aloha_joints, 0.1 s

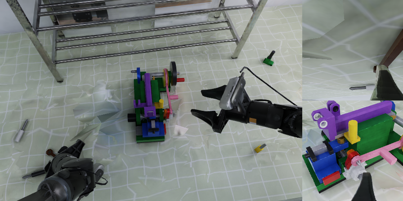R joints 4 98 -41 -71 -48 38, 367 -117 119, 54 72 -42, 81 -59 2, 60. L joints -28 96 -34 65 44 45, 289 296 28, 41 50 -76, -76 65 1, 25. Camera 92 59 676, 47 -7 -88, -14 -99 0
[-0.495, 1.673, -0.596, 1.130, 0.765, 0.788, 0.25, 0.069, 1.707, -0.712, -1.240, -0.839, 0.661, 0.59]

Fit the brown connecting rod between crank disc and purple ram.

[-0.477, 1.702, -0.590, 1.181, 0.725, 0.742, 0.24, 0.069, 1.707, -0.712, -1.240, -0.839, 0.661, 0.59]
